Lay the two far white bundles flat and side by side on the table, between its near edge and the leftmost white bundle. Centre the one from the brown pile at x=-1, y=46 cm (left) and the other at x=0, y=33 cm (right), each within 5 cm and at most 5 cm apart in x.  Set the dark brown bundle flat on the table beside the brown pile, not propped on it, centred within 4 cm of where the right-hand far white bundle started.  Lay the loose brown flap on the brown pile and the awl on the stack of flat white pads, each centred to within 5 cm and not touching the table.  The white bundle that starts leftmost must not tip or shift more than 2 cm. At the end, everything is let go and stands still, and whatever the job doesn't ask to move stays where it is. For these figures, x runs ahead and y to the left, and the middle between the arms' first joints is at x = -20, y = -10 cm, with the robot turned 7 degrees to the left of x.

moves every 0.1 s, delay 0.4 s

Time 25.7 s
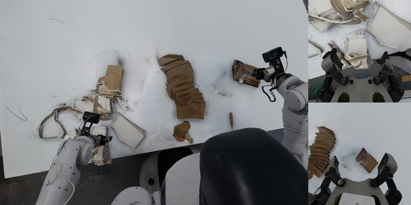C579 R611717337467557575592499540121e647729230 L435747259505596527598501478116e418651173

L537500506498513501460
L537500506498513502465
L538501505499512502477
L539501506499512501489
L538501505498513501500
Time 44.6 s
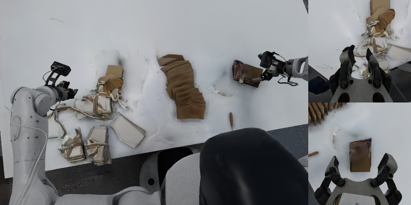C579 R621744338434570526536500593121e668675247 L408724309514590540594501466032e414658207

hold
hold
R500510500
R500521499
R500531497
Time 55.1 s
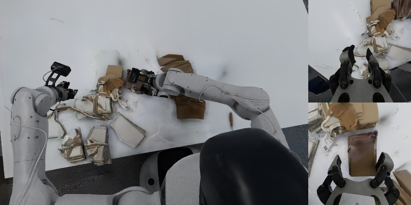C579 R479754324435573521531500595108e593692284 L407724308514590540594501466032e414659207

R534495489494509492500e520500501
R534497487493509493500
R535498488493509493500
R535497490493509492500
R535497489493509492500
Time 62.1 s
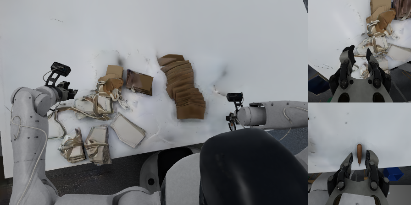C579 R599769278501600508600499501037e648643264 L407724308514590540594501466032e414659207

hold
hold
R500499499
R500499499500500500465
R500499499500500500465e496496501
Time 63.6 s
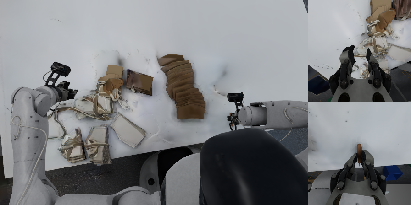C579 R599766277501600507600499501012e647640263 L407724308514590540594501466032e414659207

hold
hold
hold
R491492500500498500490
R481485502501495500490
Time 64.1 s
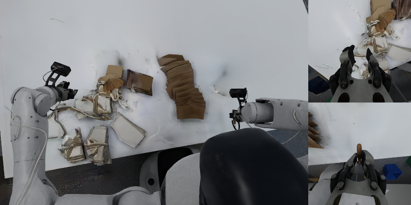C579 R597754280500600508600500501012e646631256 L407724308514590540594501466032e414659207

R472481504502493501490
R469482503501492501490e477485504
R467486501501491501490e473485507
R466489501502489501490
R464495498502489501490
R464498497501489502490
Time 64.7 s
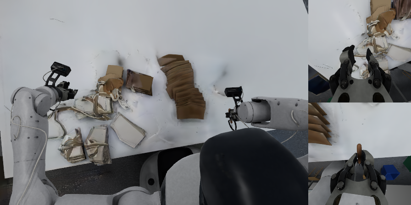C579 R589748280499600508600500507012e642628257 L407724308514590540594501466032e414659207

R464501495501489501490
R464501495501489501490
R463502495501488501490
R463502495501489502490
R463502495501489502490
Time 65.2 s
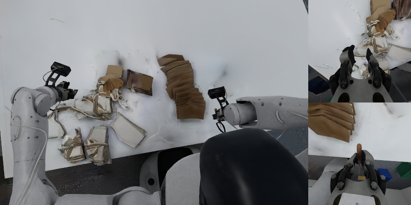C579 R572745280495599510597502524012e630625262 L407724308514590540594501466032e414659207

R463501495501489502490
R463501495501489501490
R463501494501489501490
R462502494501489502490
R463502495501489502490
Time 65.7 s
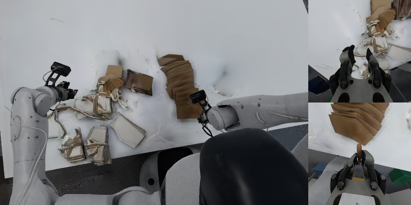C579 R554745278490599511591504542012e616626268 L407724308514590540594501466032e414659207

R463502495501489501490
R463501494501489501490
R462501494501489502490
R463501494501489502490e477512506
R463502494501490501490e478514506
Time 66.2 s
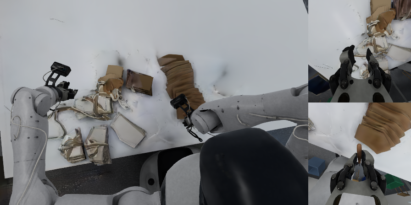C579 R536746276486598511581505558012e603628272 L407724308514590540594501466032e414659207

R463502493500490502490
R462502494500489502490
R463501495501489501490
R463502494501490501490
R463502493501490502490e479518503
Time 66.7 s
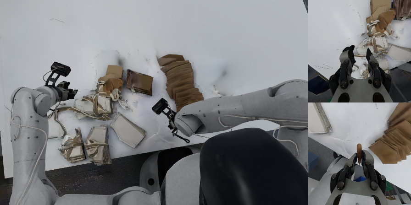C579 R518746274481598510569506573012e590632273 L407724308514590540594501466032e414659207

R463504493501489502490e480522505
R462505491500490502490
R463507490500492502490
R464507490500493501490
R465509489500493501490e479528501
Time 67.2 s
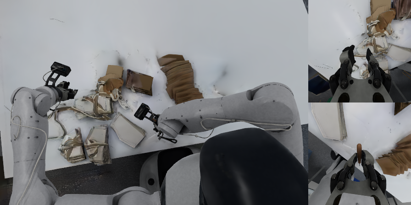C579 R501747272477597508554505584012e578637273 L407724308514590540594501466032e414659207

R465510490501493501490e480533502
R465512486499494501490
R466511487499494501490
R479507492500496501490e488522499
R484509495500497501490e493525502
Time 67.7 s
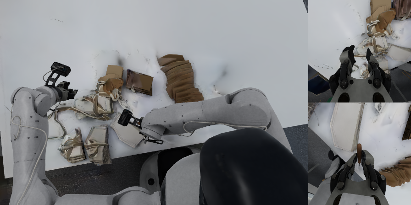C579 R483750269475596507541504591012e566647272 L407724308514590540594501466032e414659207

R484511492498497501490
R484510493499497501490
R487508492
R492509494
R496509495
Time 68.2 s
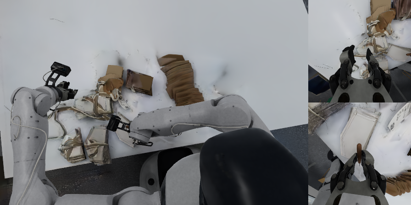C579 R471755265473596505533504594012e559659271 L407724308514590540594501466032e414659207

R498508497
R498507498
R499506498
R499506498
R499506499e502516501
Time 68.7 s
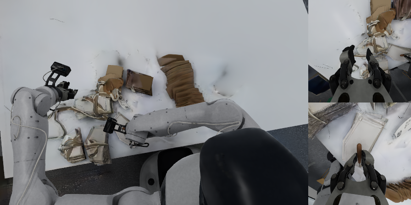C579 R467759264472596504531505595012e558670271 L407724308514590540594501466032e414659207

R499505499e502516501
R499503498499500500519
R500500500500500500519
R500500500500500500516
hold
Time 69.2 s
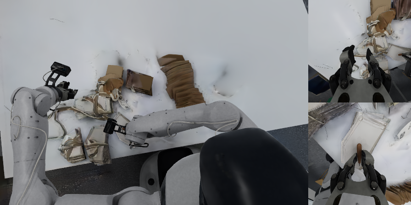C579 R466762263472596504530505595012e558675271 L407724308514590540594501466032e414659207

hold
hold
hold
hold
hold
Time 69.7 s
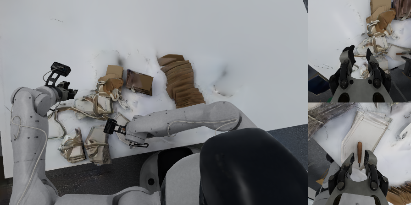C579 R466763263472596504531505595030e558676272 L407724308514590540594501466032e414659207

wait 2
R500487500
R501475500
R508461506
R517455511e524483517
R527455518e535484522
R534459518
R533466519
R528471517
R516484510
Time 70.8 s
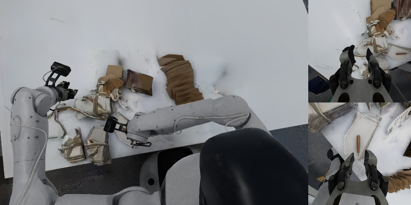C579 R471747265473596504530505595030e564669276 L407724308514590540594501466032e414659207

R505493505
hold
hold
hold
hold
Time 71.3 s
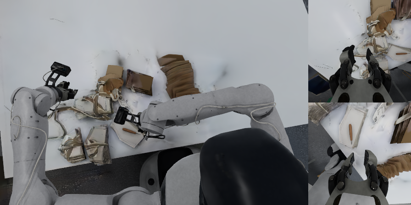C579 R483734271472596504531505595030e577662282 L407724308514590540594501466032e414659207

hold
hold
hold
hold
hold
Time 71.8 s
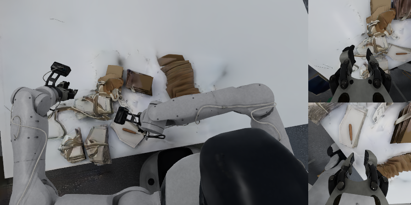C579 R483734271472596504531505595030e577662282 L407724308514590540594501466032e414659207

hold
hold
hold
hold
hold
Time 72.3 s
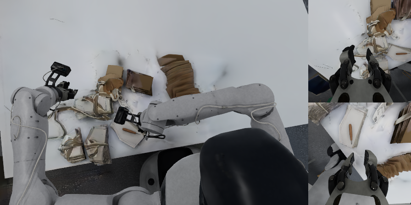C579 R483734271472596504531505595030e577662282 L407724308514590540594501466032e414659207

done
